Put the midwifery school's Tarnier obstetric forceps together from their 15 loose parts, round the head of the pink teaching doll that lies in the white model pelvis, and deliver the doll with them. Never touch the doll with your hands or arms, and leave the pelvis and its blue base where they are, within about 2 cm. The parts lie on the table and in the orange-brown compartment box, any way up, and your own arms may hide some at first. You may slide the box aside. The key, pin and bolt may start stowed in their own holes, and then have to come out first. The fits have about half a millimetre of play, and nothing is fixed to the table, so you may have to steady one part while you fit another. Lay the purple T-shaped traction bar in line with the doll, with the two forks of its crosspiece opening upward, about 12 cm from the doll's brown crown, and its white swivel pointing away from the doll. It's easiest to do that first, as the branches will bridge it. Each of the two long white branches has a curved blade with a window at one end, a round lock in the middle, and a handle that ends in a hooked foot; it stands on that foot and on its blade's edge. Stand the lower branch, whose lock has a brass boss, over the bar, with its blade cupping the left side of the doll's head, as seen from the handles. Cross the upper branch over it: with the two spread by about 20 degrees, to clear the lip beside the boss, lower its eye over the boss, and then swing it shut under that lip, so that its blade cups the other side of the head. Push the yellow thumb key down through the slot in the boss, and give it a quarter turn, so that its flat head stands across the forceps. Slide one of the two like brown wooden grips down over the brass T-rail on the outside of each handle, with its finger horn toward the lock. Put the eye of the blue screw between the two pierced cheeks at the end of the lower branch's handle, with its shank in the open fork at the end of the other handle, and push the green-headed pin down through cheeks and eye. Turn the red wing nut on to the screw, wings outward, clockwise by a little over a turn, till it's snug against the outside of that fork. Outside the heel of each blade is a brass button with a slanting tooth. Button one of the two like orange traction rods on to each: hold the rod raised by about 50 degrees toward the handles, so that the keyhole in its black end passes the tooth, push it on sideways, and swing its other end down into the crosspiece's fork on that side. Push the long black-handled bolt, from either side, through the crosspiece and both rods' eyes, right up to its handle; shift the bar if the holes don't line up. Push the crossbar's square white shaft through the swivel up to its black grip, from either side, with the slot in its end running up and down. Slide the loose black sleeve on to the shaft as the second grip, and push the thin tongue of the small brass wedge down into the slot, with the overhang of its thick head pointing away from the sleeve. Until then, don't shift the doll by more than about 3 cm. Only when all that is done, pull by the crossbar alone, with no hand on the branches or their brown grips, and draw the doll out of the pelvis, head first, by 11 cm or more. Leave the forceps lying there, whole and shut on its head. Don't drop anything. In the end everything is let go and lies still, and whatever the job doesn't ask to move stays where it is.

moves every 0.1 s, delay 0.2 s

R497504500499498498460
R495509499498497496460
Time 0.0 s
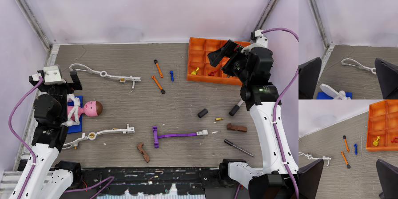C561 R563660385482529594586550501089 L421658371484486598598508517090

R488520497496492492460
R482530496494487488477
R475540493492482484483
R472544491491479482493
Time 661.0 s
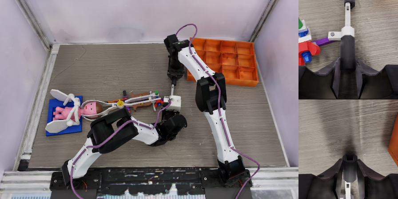C561 R529738415504596529599500487024 L525736373513526596599501487024

R497501496
R497501496
R497501496
R497501496
R497501497
R498501497
R498501498
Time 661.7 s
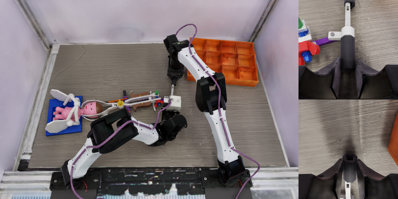C561 R529737414505596529599499487024 L525735373512526596599501487024

R498501498
R498501498
R498501498
R498501498
R498501498
R498501498
R499501498
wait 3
R499500499
R498499499
R497499500
R497498500
R497498501
R502499510503501499500
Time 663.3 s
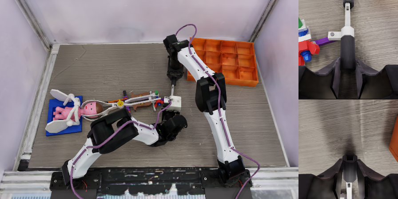C561 R528737411504597526599499488024 L525735372512526596599501487024

R503499515505501500500
R503500515505501500500
R503501515505501500500
R503501515505501500500
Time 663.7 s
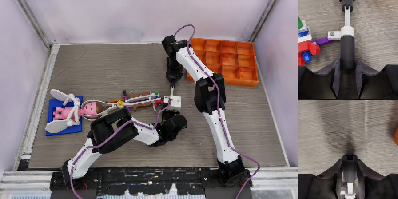C561 R527737410504597524599499488024 L525735373512526596599501487024

R503502514505501500500 L500502499
R503503513505501499500 L500503499
R503503512504501500500 L500503498
R503503512504501500500 L500503498
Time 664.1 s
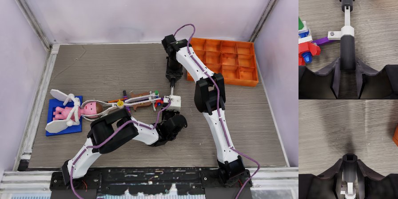C561 R527736411504597525599499488024 L525735373512525596599500488024

R502503510503501500500 L500502499
R500502507 L500502499
R499501504
hold
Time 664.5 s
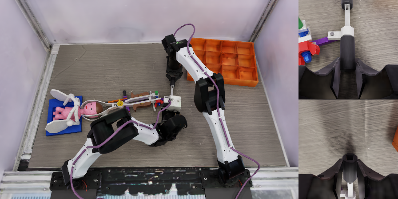C561 R527737413504596527599499488024 L525735373512526596599501487024

R501500498
R503501493497500499500
R504502490496500499500
R503502490496500498500
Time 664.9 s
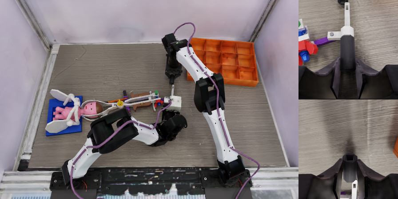C561 R526736416503595532599501488024 L526736372513527595599501486024

R504502490496500498500
R504502491496500498500
R504502493497500499500
R502501495
R501501497
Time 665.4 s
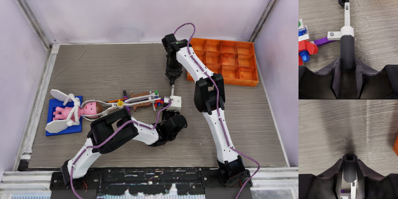C561 R527737415503596529599500487024 L526736372513527595599501486024

R501500497
R501500497
R502500497
R503501497
R504500498
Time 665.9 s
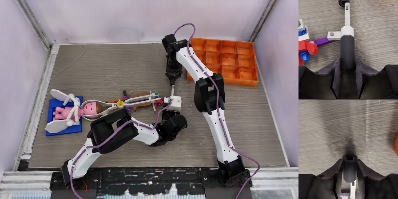C561 R527737414503596529599500487024 L526736372513527595599501486024

R504499497
R503496498
R503494498
R502493498
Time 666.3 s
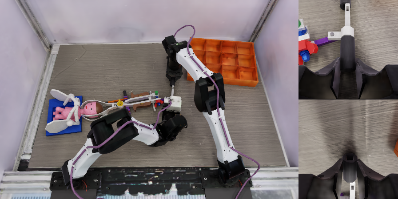C561 R527739414504596529599500487024 L526736372513526596599501486024

R503493498
R502493498
R502493498
R502493498
R502493498
R502494498
R502495498
R501496497
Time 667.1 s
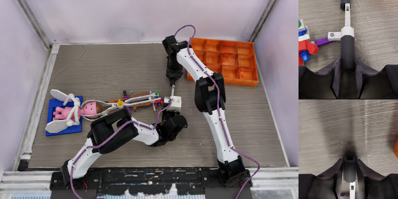C561 R528739414504596529599500487024 L526735372513526596599501486024

R501497498 L499502500
R500499498 L498502500
R500499498 L498502500
R500499498 L498502500
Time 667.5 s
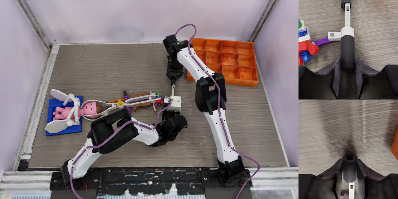C561 R528738414504596529599500487024 L526735372513526596599500486024

R500500498 L499502500
R500500498 L499502500
R500500498 L498502500
L498502500
L499502500
L499502500
L499502500
L499502500
L499502500
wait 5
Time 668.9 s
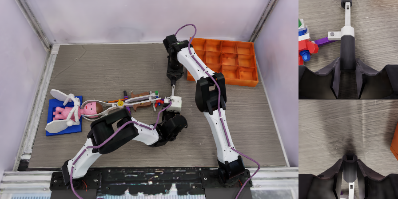C561 R528737414504596529599500487024 L526736372513526596599501486024

hold
R500500500
hold
hold
R501500500
R501499500
hold
hold
R501499500
R501499499
R501498499
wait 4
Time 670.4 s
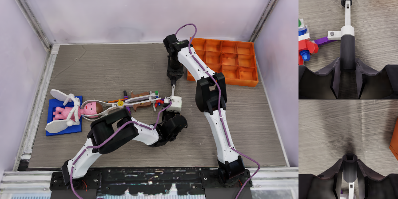C561 R528737414504596529599500487024 L526736372513526596599501486024

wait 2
R501502500
R501502500
R501503502
R501503503
R501503505
R502503507
R500504508
R499507514503501500500
R499511514503501500500
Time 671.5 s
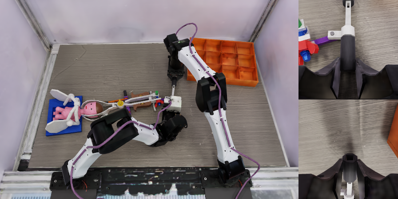C561 R529735412504596526599500488024 L526735372513526596599500486024

R499513514503501500500 L499502500
R499513514503501500500 L499502499
R499513514503501500500 L499502499
R499513514504501500500 L499502499
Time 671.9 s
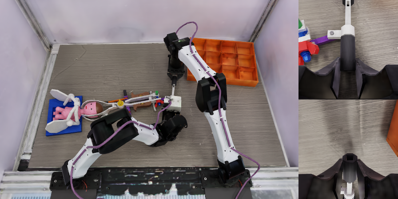C561 R529734412503597526599500488024 L526735372513525596599500486024

R500510513504501500500
R500505512505501500500
R500502512505501500500
R500501510504501500500
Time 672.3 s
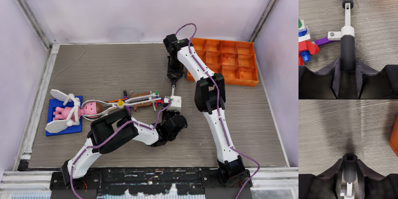C561 R529737412504597525599499488024 L526735373513526596599500486024

R501501506
R499501503
R497499501
R497498500
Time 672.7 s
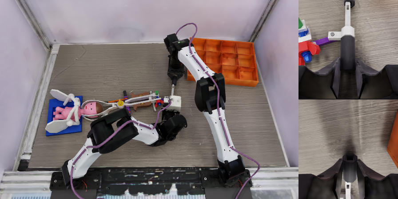C561 R530737415505596528599499487024 L525735373513526596599501486024

R497498499
R497498499
R497498499
R498498499
R498498499
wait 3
R499498499
R498498499
R498498499
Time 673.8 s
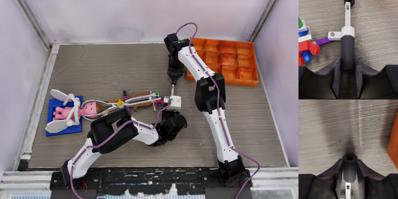C561 R530737415504596528599499487024 L525736373513526596599501486024

R498500498
R498502497
R498503496
R498503497
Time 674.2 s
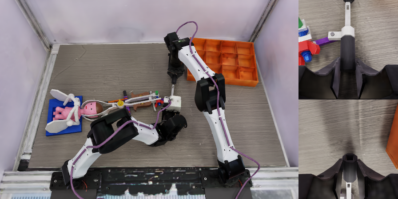C561 R529736416504596529599500487024 L525736373513526596599501486024

R498503497
R498502497
R498502497
R498502498
R498502498
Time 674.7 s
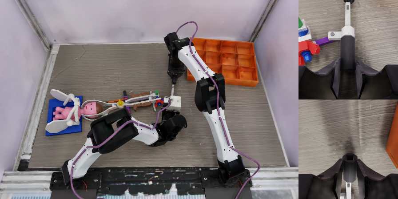C561 R529736416504596529599500487024 L525736373513526596599501486024

R498502498
hold
hold
hold
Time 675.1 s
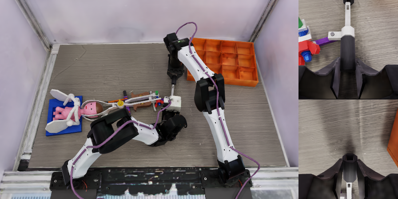C561 R529736415504596528599499487024 L525736373513526596599501486024

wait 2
R500500499
R499500498
R499500498
R498497499
R497494500
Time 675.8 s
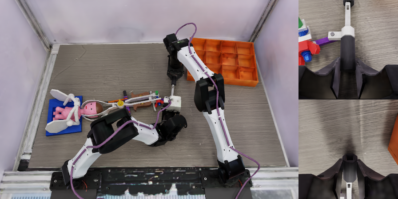C561 R529738414505596526599498487024 L525736372513526596599501486024

R497492499
R497490500503500501500
R497488500503499501500 L501498501
R497488500 L501498501
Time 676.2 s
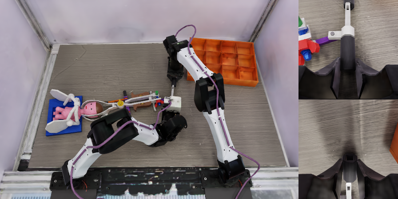C561 R529739414505596526599498487024 L525736372513526596599501486024

R497488500 L501499501
R497488500 L501499501
R497489500 L501499501
R497489500 L501499501
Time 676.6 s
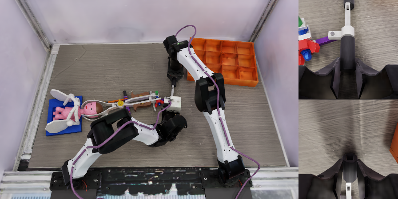C561 R529739414505596527599498487024 L525736372513526596599501486024

R498490500 L501498501
R499491500 L501499501
R500495500
R502499500 L501499501
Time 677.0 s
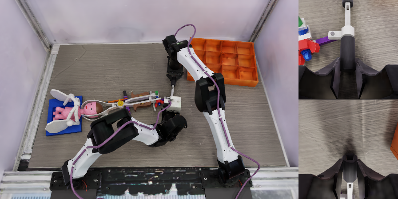C561 R528737414504596529599499488024 L525736372513526596599501486024

R503501500
R503501500
R502501500
R503501500
R502501500
R502501500
R502501500
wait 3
R500502499
R500502499
R500502497
R501502496
R501502495
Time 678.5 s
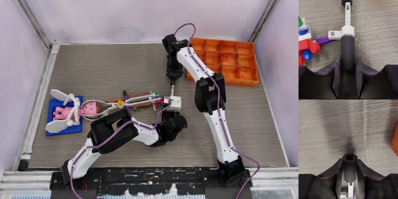C561 R528736414504596529599499488024 L525736372513526596599501487024

R500500497
R499499499
R500498500
R500498502
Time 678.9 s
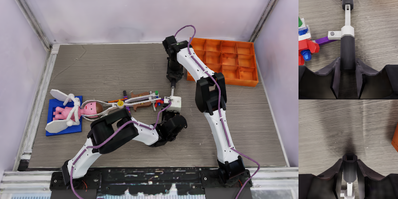C561 R528738411504597526599499488024 L525736372513526596599501486024

R500498502
R500498503
R500498503
R500498503
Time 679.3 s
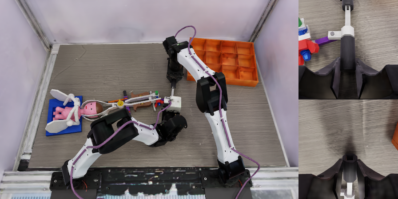C561 R528737411504596526599499488024 L525736372513526596599501486024

R500498503
R500498503
R500499503
R500499503
R500499503
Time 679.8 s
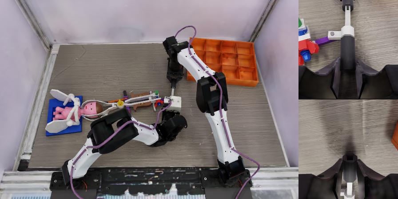C561 R528737410503596527599500488024 L526736372513526596599501486024

R500499503
R500500503
R500500502
hold
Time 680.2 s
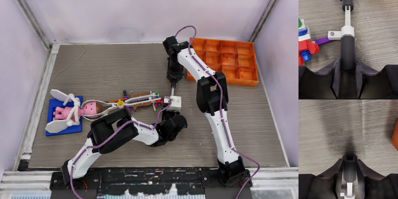C561 R528737411504596527599500488024 L526736372513526596599501486024

hold
hold
hold
R499500497
